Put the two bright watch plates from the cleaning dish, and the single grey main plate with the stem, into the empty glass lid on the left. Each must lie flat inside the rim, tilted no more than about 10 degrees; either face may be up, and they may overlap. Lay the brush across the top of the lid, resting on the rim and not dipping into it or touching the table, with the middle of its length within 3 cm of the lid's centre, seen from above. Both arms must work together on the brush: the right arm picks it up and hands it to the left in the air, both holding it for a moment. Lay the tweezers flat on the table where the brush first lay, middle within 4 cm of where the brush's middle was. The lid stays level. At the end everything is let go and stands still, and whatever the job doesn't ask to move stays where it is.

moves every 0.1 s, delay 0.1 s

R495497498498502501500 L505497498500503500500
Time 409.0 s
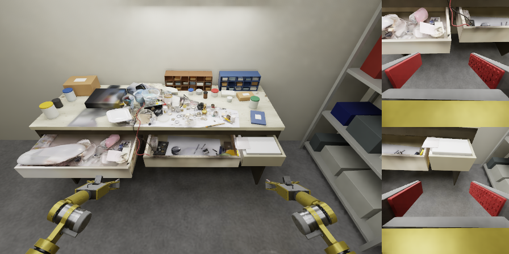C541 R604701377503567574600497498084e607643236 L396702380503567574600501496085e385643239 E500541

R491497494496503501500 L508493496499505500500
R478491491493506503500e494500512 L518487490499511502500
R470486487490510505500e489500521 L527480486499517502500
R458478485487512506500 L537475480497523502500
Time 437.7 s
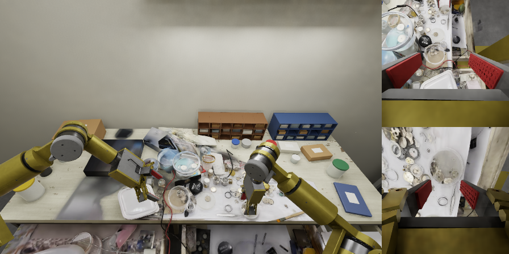C541 R559692342500600501497501400056e603629285 L472656341557582500499500400084e364608299 E500541

R512504499500528500500
R512504499500528501500
R512504498500528501500
R512504498499528500500
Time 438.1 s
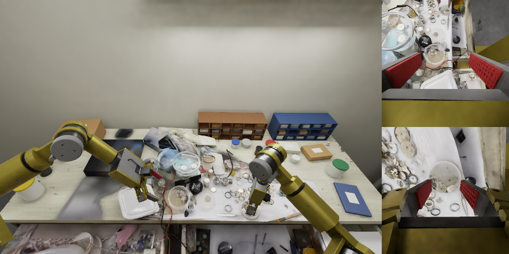C541 R565694342500600501454501411056e600632280 L472656341557582500499500400084e364608299 E500541

R512504499499529500500
R510505499500525500500e500503493
R508506499500520500500e504503495
R506508500500511500500
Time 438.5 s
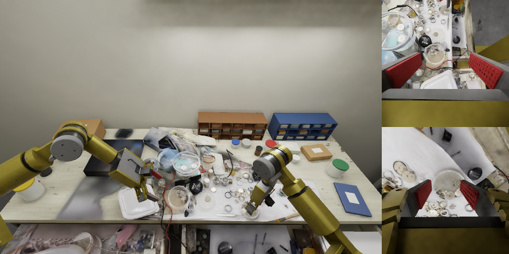C541 R570696341500600501422500437056e598634276 L472656341557582500499500400084e364608299 E500541

R502510499500505500500
R501507499
R500505500e509499502
R500503500e509499502
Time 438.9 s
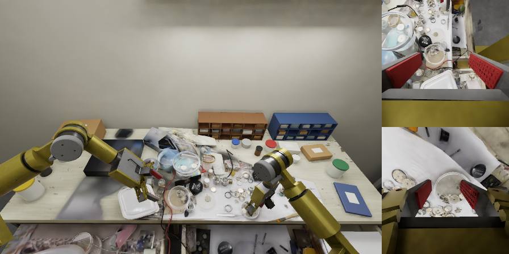C541 R571699341499600501417500444056e599635275 L472656341557582500499500400084e364608299 E500541

R502500500
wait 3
R499502500
R499503500
R500503500
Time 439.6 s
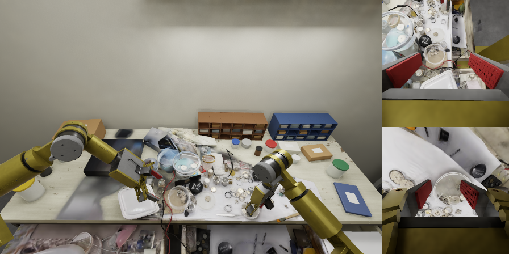C541 R571700341500600501417500444056e601635275 L472656341557582500499500400084e364608299 E500541

R500503500
Re507499502
Re507499503
hold
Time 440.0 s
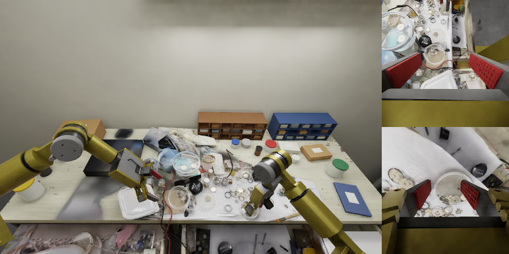C541 R570700342500600501417500444058e601634276 L472656341557582500499500400084e364608299 E500541

hold
hold
R500500500
R500499500
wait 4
R500500500500500500493
R501499501500500500493
R502498501500500500489
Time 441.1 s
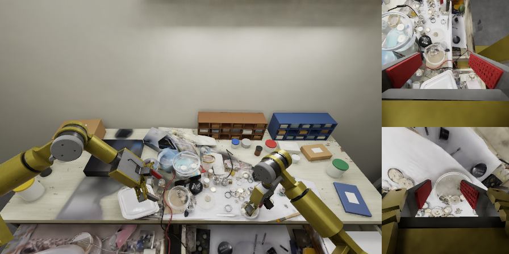C541 R570700342499600501418500443054e602634276 L472656341557582500499500400084e364608299 E500541

R502498501500500500493
R502498501500500500489
R502499501500500500492
R502499501500500500489e507498504
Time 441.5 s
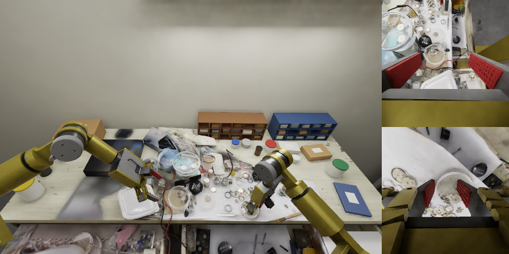C541 R571699342499600501417500444041e603634277 L472656341557582500499500400084e364608299 E500541

R501499501500500500493e508498504
R502500501500500500495
hold
hold
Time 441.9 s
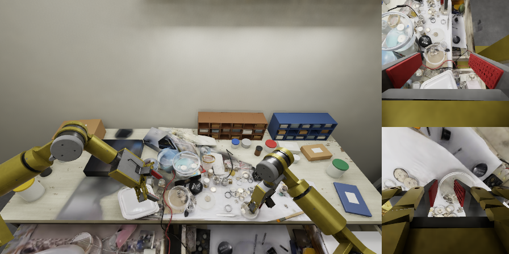C541 R572699342499600501417500444032e605633277 L472656341557582500499500400084e364608299 E500541

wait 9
R500497500
R500495500
R499490500500500500507
R499486500500500500507
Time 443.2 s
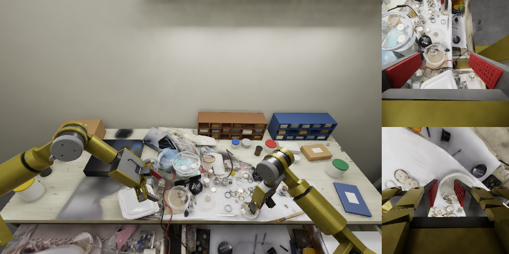C541 R572698342500600500417500444033e605633278 L472656341557582500499500400084e364608299 E500541

R496491500500493500506
R493496499500487500500
R489498497501479500500
R486500496501472500500
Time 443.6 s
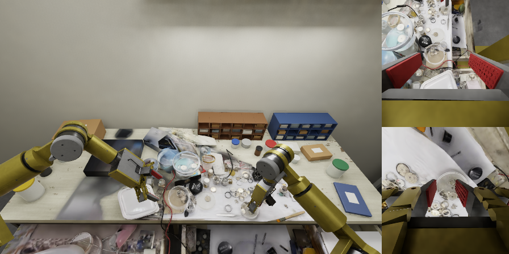C541 R569695341499600500427500432038e605632280 L472656341557582500499500400084e364608299 E500541

R490501497500479500500
R494500498500487500500
R497500499500494500500
hold
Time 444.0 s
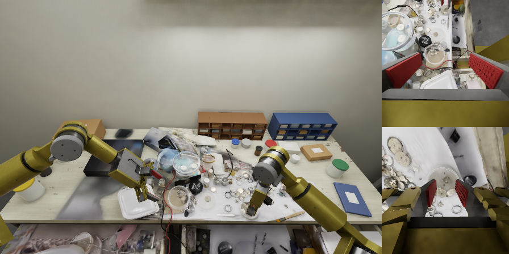C541 R565695340499600500449500414038e607631281 L472656341557582500499500400084e364608299 E500541

hold
hold
R500499502500495500512
R501500504500490500512
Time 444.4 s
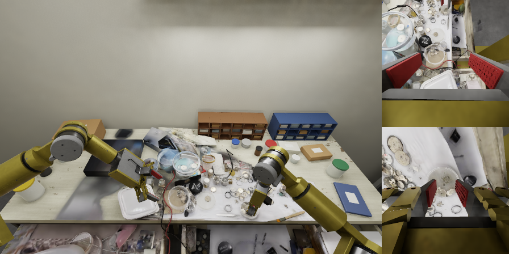C541 R565695340499600500451500413039e608631282 L472656341557582500499500400084e364608299 E500541

R503501509501482499509
R504501512501474499500
R504501512500474500500
R504502511500476500500
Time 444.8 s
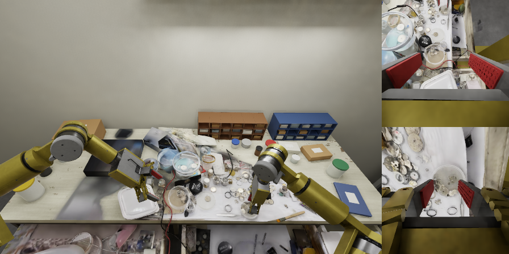C541 R566695344499600501481501402048e611627286 L472656341557582500499500400084e364608299 E500541

R503506507500486499500
R502510503500495499500e498501499
R501508501
R500505500
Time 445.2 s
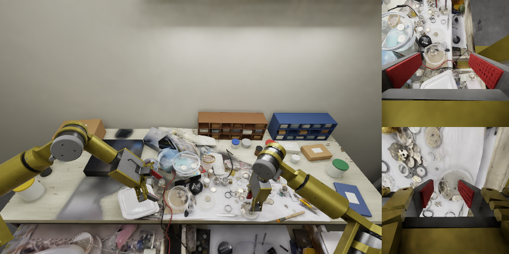C541 R567698347500600501499501400048e614625288 L472656341557582500499500400084e364608299 E500541

R500502500
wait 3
R499502499
R499504498
R500504498
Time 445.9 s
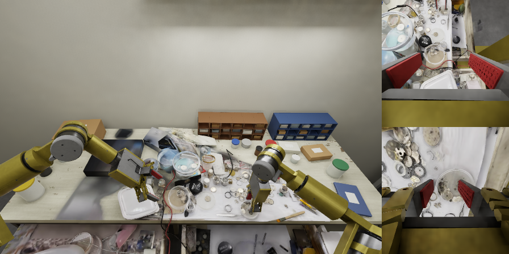C541 R567699347500600501499501400048e613625288 L472656341557582500499500400084e364608299 E500541

R500503499
hold
hold
hold
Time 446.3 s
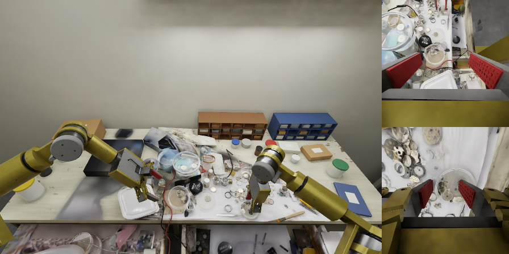C541 R567700347500600502500502400051e613626287 L472656341557582500499500400084e364608299 E500541

hold
hold
R500500499
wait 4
R500500500500500500493
R500499500500500500493
R500498499500500500488
R500499498499500500493
hold
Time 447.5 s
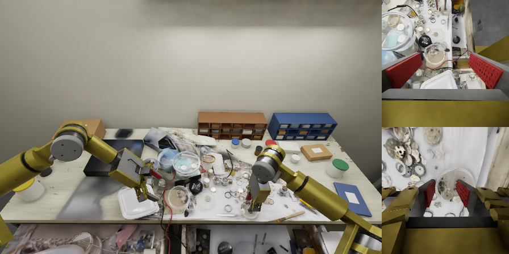C541 R567699347500600502500502400039e613626287 L472656341557582500499500400084e364608299 E500541

hold
hold
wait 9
R500497500
R500493500
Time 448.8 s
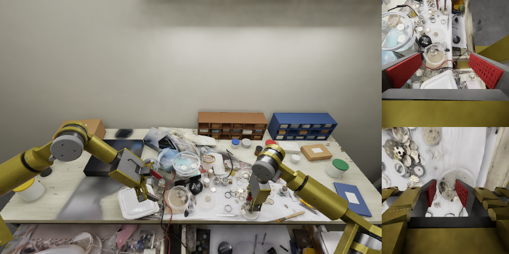C541 R567699346500600501500501400037e613625288 L472656341557582500499500400084e364608299 E500541

R499490500500501500507
R499488499500503500507
R496493493500514500506
R494498488500525501500
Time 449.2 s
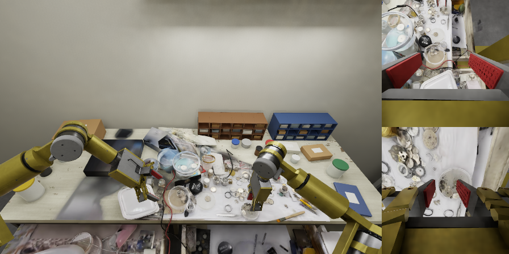C541 R567695345501600501493501400042e612626288 L472656341557582500499500400084e364608299 E500541

R494501487500521501500
R495501490500515500500
R497500495500507500500
hold
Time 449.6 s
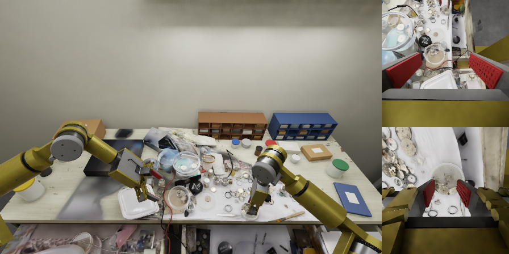C541 R565695341500600501465501406043e609629284 L472656341557582500499500400084e364608299 E500541

hold
hold
R501500499500499500480
R502500498500498500480
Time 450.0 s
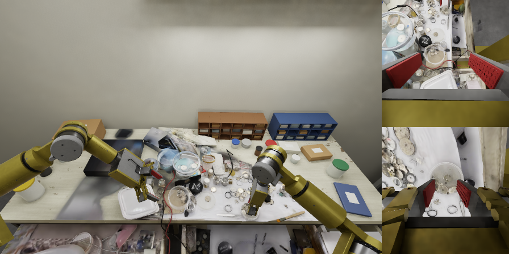C541 R564695341500600501465501406040e609630283 L472656341557582500499500400084e364608299 E500541

R505501497500496501487
R507501495500495501500
R505506496500497500500
R503510498
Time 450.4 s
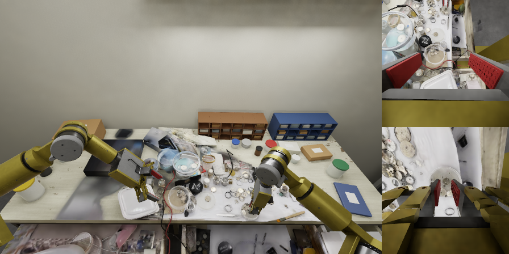C541 R566695340499600501470500405021e611630282 L472656341557582500499500400084e364608299 E500541

R502508498
R501506499
R500503500
hold
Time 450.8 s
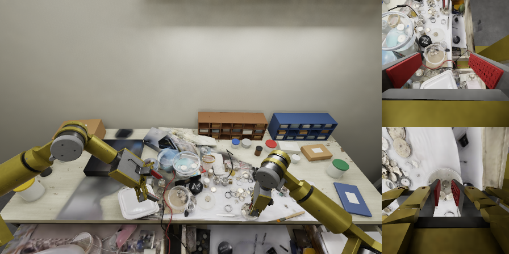C541 R567698339499600501471500404021e612631281 L472656341557582500499500400084e364608299 E500541

hold
hold
R502502500500499499500
R502503500
R501503499
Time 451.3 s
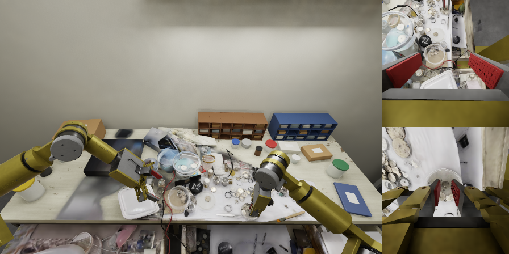C541 R567699339499600501471500404021e612631281 L472656341557582500499500400084e364608299 E500541

R501502499
hold
hold
hold
hold
R500500500
R500501500
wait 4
R500500500500500500495
R500500500500500500495
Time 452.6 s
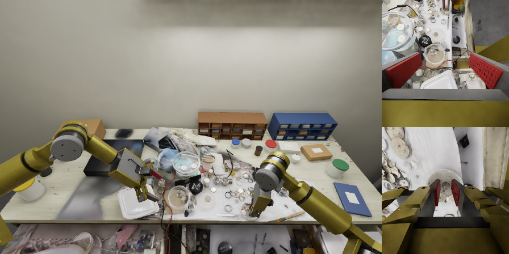C541 R567700339499600501472501404021e612631280 L472656341557582500499500400084e364608299 E500541

hold
hold
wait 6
R500500500500500500495
R500500500500500500495
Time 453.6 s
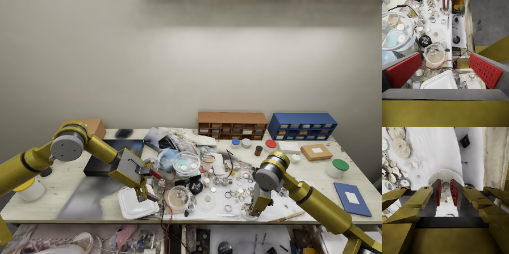C541 R567700339500600501472501404017e612631280 L472656341557582500499500400084e364608299 E500541

R500500500500500500495
R500500500500500500509
hold
hold
